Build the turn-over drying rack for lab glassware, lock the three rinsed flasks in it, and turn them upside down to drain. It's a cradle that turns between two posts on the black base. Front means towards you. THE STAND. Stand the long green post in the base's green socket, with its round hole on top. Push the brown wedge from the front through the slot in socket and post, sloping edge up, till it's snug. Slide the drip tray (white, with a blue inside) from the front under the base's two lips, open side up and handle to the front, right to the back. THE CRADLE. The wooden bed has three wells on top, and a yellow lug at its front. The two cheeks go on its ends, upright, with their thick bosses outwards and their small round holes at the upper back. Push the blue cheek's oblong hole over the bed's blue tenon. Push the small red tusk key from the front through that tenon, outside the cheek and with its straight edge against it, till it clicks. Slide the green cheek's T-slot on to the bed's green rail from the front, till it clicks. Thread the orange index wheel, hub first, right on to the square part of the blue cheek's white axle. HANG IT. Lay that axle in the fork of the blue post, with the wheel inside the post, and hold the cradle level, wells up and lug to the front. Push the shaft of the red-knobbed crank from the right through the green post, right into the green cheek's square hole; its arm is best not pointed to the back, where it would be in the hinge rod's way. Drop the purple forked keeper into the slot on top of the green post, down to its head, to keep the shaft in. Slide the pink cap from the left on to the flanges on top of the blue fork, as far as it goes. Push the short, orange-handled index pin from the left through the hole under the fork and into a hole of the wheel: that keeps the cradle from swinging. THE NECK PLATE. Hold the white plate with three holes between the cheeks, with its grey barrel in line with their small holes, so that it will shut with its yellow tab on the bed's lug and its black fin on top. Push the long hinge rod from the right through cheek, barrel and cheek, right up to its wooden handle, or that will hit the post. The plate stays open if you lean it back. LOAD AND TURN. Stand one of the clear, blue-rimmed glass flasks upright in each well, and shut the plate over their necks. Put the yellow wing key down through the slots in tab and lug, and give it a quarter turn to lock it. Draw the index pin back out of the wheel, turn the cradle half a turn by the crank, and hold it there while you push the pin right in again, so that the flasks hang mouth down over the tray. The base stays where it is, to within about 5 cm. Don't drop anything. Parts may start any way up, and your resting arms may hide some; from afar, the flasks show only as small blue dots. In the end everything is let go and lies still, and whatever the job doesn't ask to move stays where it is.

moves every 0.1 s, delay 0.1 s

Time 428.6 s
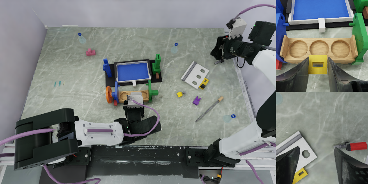C567 R600649370478560576595497530061 L498667314495528596600500505030

R520513495509491497500
R519515495510490496500
R518518494509490496500
R521521493508492496500
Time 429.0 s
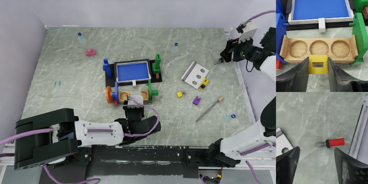C567 R612650370480554582594487531061 L498667314495528596600500505030

R515520495508492497500
R508518496507491497500
R499516496505492499500
R493513502503492500500
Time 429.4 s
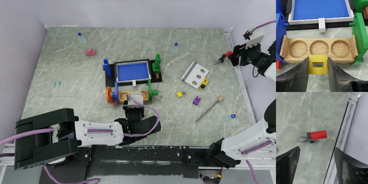C567 R622653369483549586592478531061 L498667314495528596600500505030

R489511506502492501500
R488511508501492502500
R488508509501493502500
R488502509502494502500
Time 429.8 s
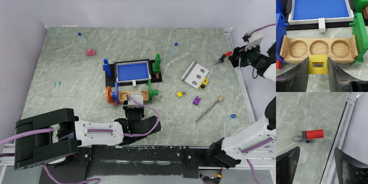C567 R623656370483548586591475532061 L498667314495528596600500505030

R487501508502494502500
R486504507501494502500
R486509507500494503500
R486509505500495503500
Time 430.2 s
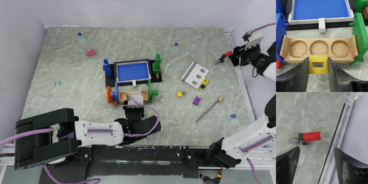C567 R624656372483548586591474532061 L498667314495528596600500505030

R486507504500495503500
R485503503500495502500
R485502502500495502500
R485502502500495502500
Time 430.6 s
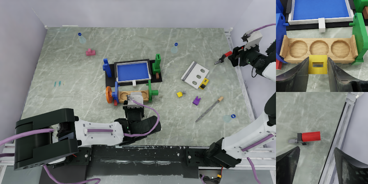C567 R625658372483548586591474533061 L498667314495528596600500505030

R486502502500495503500
R486502502500495503500
R485502502500495503500
R485503502500495503500
R485503502500495503500
R485503502500495503500
R485503502500495503500
R485503502500495503500
R485503502500495503500
R486503501500495503500
R489502500500496502500
